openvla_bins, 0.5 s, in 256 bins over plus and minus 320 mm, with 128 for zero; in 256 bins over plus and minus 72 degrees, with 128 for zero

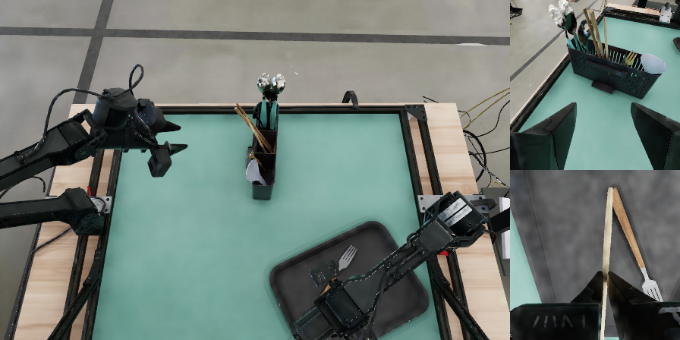R 200 313 884, 16 34 93, -43 -82 38, 4. L -182 -77 913, 76 -3 65, 38 84 -40, 50. Camera 1016, -1 -42 -91

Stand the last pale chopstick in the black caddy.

102 109 128 115 115 151 0 128 128 128 128 128 128 160
